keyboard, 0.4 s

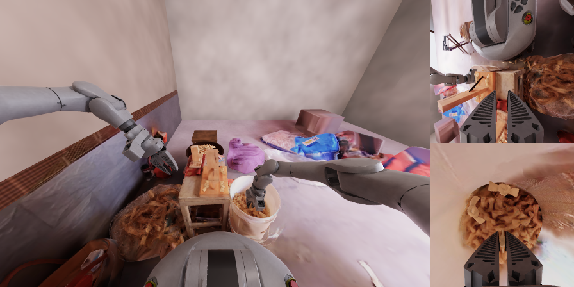R 233 774 499, -1 99 16, -100 -1 -1, 18. L -199 398 435, 50 86 1, -86 50 -1, 31. Base. Camera 999, 0 51 86, 100 0 0

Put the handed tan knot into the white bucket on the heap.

R> d1 f1 s1 x13
